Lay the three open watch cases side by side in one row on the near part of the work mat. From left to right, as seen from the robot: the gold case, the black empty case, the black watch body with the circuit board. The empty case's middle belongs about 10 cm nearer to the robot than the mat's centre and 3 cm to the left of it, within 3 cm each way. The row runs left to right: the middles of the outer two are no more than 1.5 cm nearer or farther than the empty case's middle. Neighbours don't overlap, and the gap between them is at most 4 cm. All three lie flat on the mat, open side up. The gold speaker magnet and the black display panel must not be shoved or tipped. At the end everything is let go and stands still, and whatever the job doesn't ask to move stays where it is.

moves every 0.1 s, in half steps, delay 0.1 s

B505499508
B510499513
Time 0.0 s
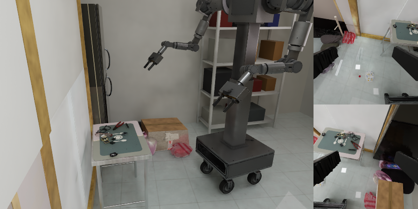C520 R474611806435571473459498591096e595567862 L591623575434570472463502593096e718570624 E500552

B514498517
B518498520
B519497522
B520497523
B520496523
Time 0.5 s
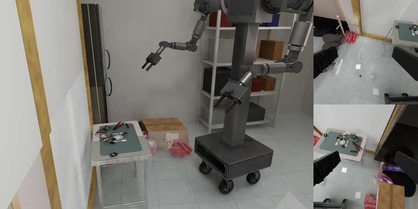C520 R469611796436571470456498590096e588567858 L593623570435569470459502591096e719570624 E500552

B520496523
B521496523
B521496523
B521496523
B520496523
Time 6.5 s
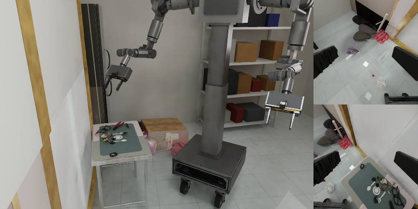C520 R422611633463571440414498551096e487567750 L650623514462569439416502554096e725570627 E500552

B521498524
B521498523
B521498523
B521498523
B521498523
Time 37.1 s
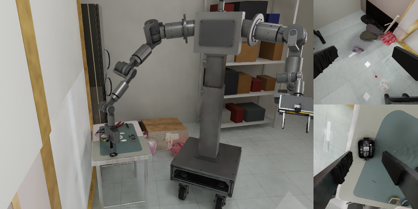C520 R422720619500600500445500584051e452591673 L667624507470569435410502543096e724621611 E500552

R502512499 L500492500
R499510498 L501492502
R499510498 L500494500
R500510500
R500508500
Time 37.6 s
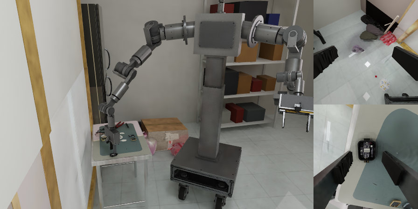C520 R422722619500600499445501584051e453592672 L667624507470569435410502543096e723623608 E500552

R500508500
R499508498
R500506500
R500506500
R500506500
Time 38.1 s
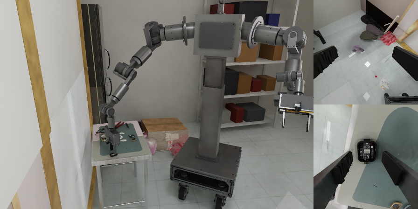C520 R422724618500600499445500584051e453593671 L667623507470569435410502543096e722624607 E500552

R500506500
R500506500e508514498
R499508498e507518501
R501508502
R498506501
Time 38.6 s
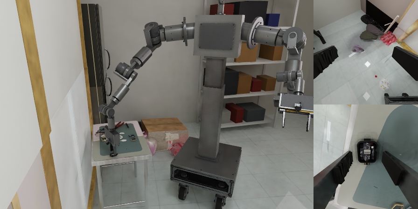C520 R422725618500600499446501584051e454595672 L667623507470570435410502543096e722625606 E500552

R500506500
R500506500
hold
hold
hold
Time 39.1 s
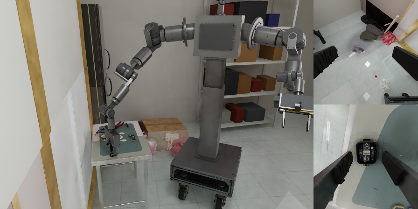C520 R422726619500600500445500584051e455596671 L667623507470570435410502543096e721626605 E500552

hold
R502504499
R501508497
R501516497
R502522499
R500518500
R500512500e500518504
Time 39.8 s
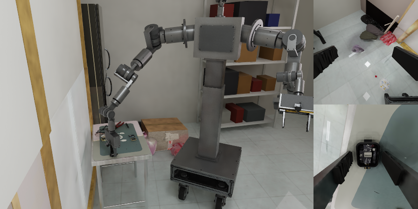C520 R422729618500600500445500584051e455599671 L667623507470570435410502543096e720628604 E500552

R500506500500502500481
R499504503502502499481 L501496502
R500502500502500499493
R499502498500500500494
R500500500500500500494
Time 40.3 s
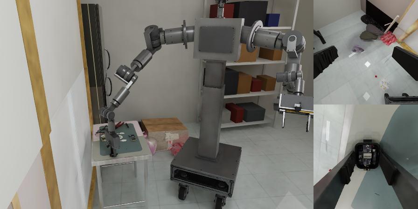C520 R422730618500600500446500584039e455600671 L667623507470569435410502543096e720629603 E500552

R500490500500500500504
R500478500
R500468500 L501496502
R500468500e465560591 Le498502496
R500468500e460580604 Le495512489
